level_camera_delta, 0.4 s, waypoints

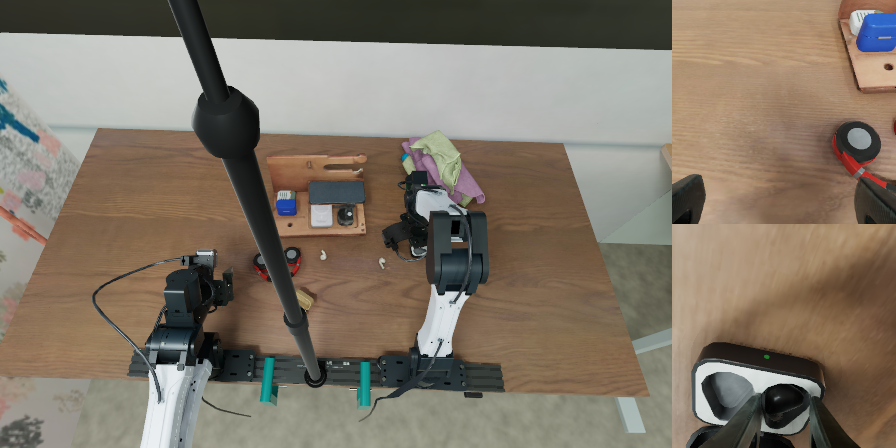R 245 971 502, 16 99 6, -30 -1 95, 22. L -277 855 355, 2 56 83, 100 0 -2, 72. Camera 1001, 1 87 49, 100 -1 0

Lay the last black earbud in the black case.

R500496502501500500510 L500500500500500500501
